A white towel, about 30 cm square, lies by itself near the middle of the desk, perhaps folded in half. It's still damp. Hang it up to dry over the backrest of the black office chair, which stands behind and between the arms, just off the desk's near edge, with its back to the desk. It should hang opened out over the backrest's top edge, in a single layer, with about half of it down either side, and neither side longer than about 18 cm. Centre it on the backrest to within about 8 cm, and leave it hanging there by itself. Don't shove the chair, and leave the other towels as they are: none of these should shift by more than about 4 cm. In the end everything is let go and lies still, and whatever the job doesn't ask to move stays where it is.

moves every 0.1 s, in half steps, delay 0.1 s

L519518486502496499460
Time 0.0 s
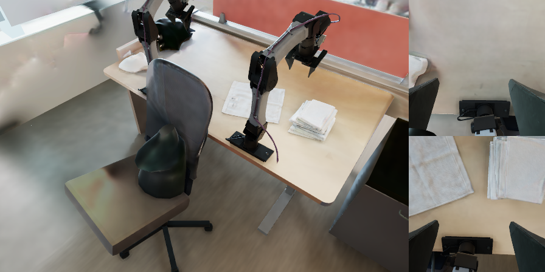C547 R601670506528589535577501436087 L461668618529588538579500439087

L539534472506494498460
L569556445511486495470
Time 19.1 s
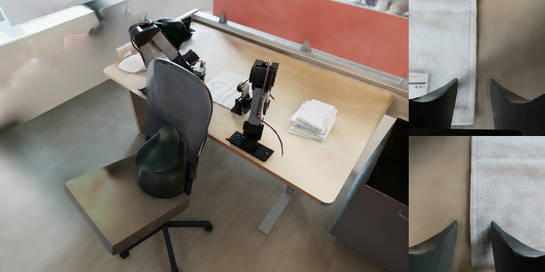C547 R533739527426534559562498579040 L496740556569552450442498418040

hold
R499500498498502501460 L501500502502500499460
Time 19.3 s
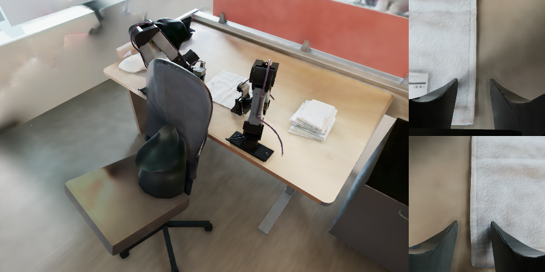C547 R533739527426534559562498579040 L496740556569552450442498418040

R499498498498502501460 L501500502502500499460
R499500496496502501482 L499500498500500500482
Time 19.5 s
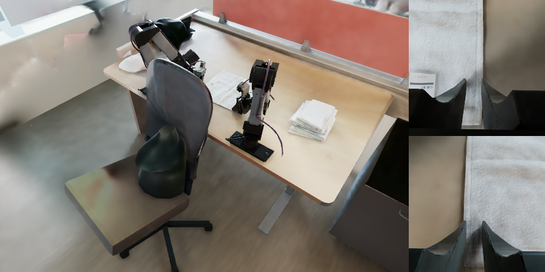C547 R532739526425532558561498580009 L496739556570552450442499418009

R504502502496504498492 L498500501501500502492
R505500504498504497492 L500500500501500502492
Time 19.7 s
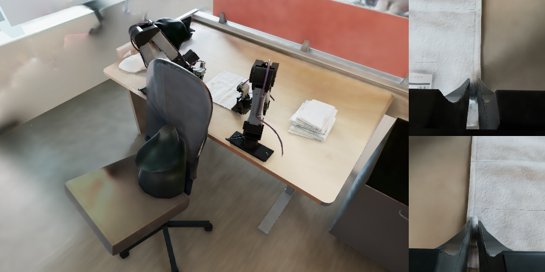C547 R532739526425533558561499580009 L496739556569552450442499418009

R506500505498504497492 L500500500502500499492
R506500505
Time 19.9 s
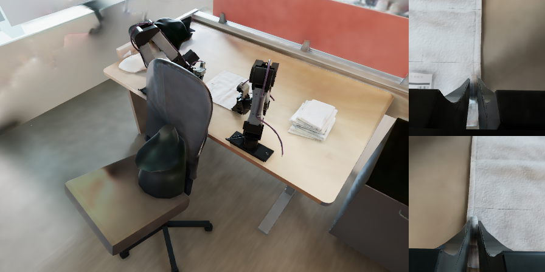C547 R532739526425533558561499580009 L496739556569552450442498418009

R506498508
R506496508
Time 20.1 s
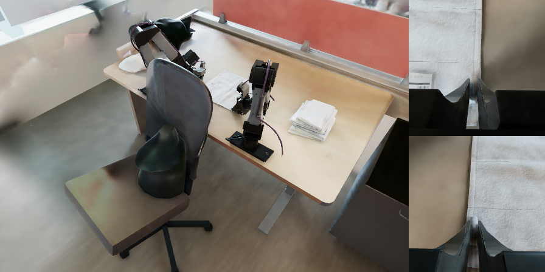C547 R532739526425533557561499579009 L496740556569552450442498418009

R505498506
R505496506
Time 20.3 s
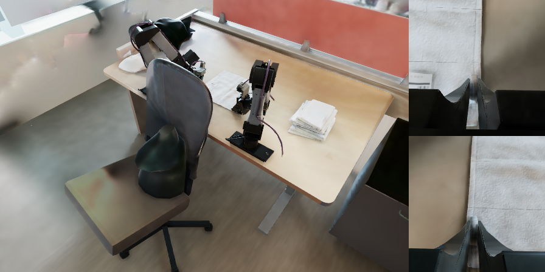C547 R532739526425534558561499579009 L496740556569552450442499418009

R505498506
R505498506
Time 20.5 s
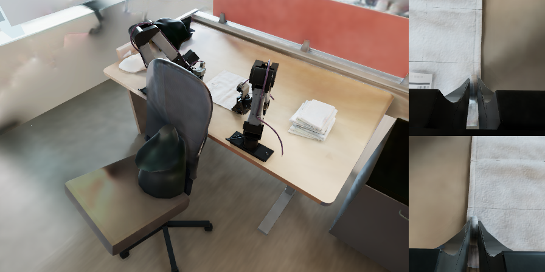C547 R532739526426534558561500579009 L496739556570552450442499418009

R505498506
R505498506
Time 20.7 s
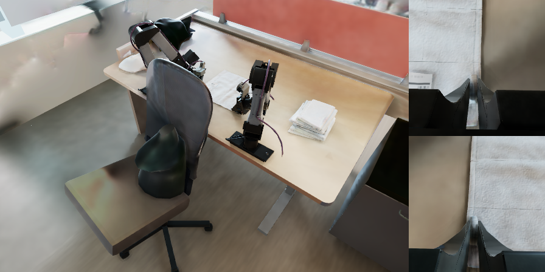C547 R532739526426534558561500579009 L496739556570552450442499418009

R505498506
R504498505
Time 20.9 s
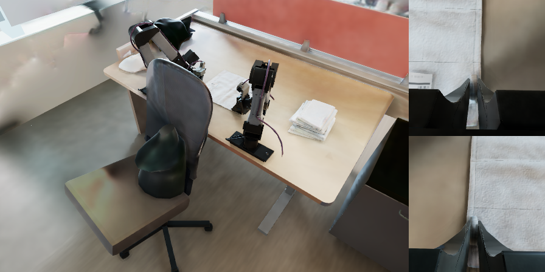C547 R532739526426534558561500579008 L496739556570552450442499418009

R502500503
R502500503
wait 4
R494474495503502500492 L494478495500502500492
R488450487501504502492 L486458488500506500492
R479408471 L485412479502506499492
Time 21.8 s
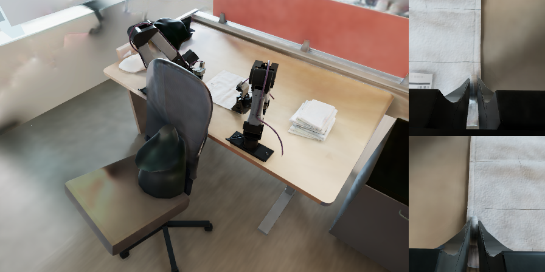C547 R530736525425534557560499580008 L494738555568553449442497419009

R479386461500508500492 L489378471504506495492
R482364459503512498492 L492350469506504491492
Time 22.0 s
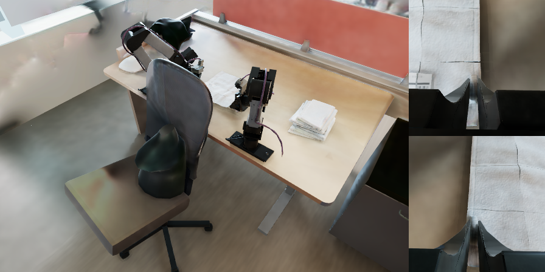C547 R527727520425534556560502580008 L491729551566553446439497421009

R484350462506512498492 L494340468504500492492
R485344459504512499492 L495336466502498496492
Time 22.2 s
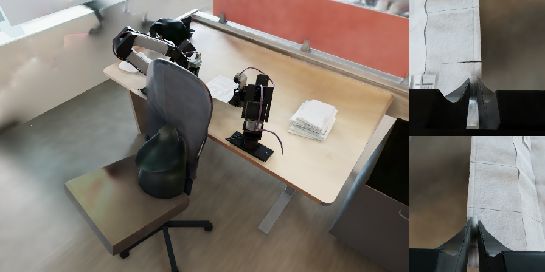C547 R526714516426534558562499579008 L490716547566552445436499423009

R485342456503512500492 L496336468502498499492
R483344453501510502492 L494338468498496501492
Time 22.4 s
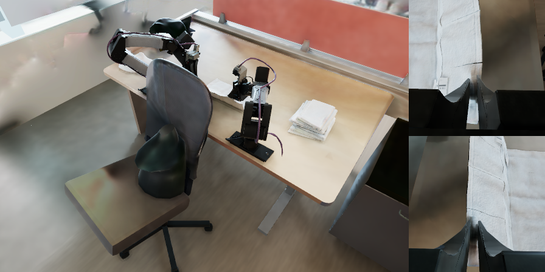C547 R524701512428534561564498577008 L489703543565551444435500424009

R481344450501510502492 L492338466498496504492
R470350442500510503492 L482342459483494517492
